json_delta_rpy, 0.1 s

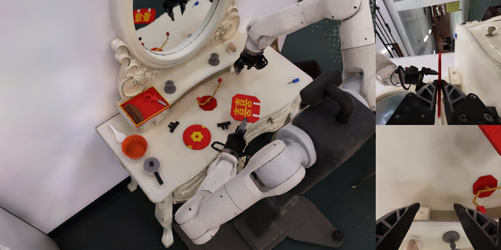R 464 -184 276, 16 0 -99, 10 99 1, 63. L 278 -15 237, 43 -90 8, 12 -3 -99, 5. Camera -124 614 1357, 41 -33 -85, -63 -77 0

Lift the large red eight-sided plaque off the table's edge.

{"left": {"position": {"x": 10.6, "y": 13.4, "z": 13.5}, "rotation": {"roll": 0.0, "pitch": -2.7, "yaw": -1.1}, "grip": 0.00}}
